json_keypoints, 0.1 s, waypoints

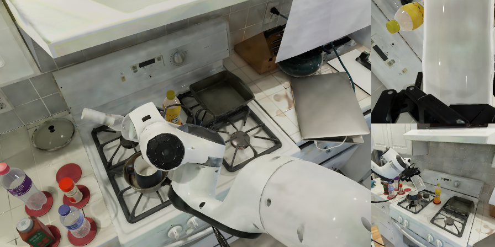R 509 269 273, 69 7 -72, -68 41 -61, 81. Camera -4 260 959, 60 -11 -79, -18 -98 0
{"arm": {"points": [426.9, 260.7, 359.5, 543.7, 248.1, 303.4, 475.0, 289.6, 242.0]}}

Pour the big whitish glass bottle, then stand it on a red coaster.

{"arm": {"points": [475.9, 317.8, 366.0, 562.5, 338.1, 280.0, 511.3, 358.7, 254.6]}}
